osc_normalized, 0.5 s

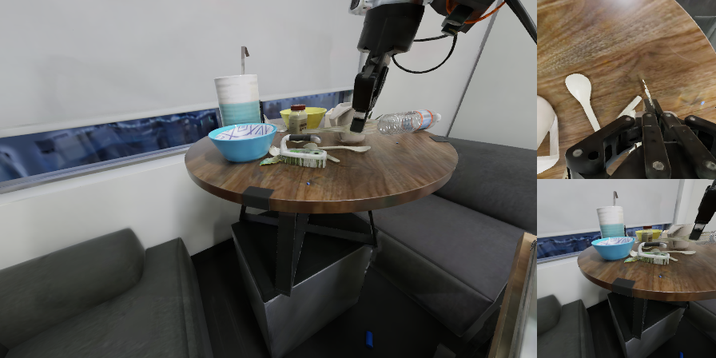R 376 157 86, 11 9 -99, -33 94 5, 4. Camera 184 489 168, 74 -47 -47, -57 -82 -7

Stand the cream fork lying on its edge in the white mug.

[0.119, -0.172, 0.368, 0.068, 0.408, -0.411, 0.99]
